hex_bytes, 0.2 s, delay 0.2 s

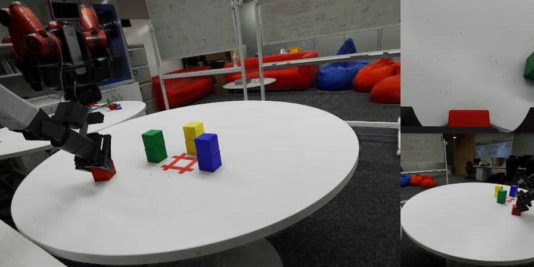R -356 304 681, 12 66 74, 99 0 -17, 47. Camera 328, -5 32 95, 99 16 0

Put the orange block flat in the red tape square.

8D3810799800800800F9C
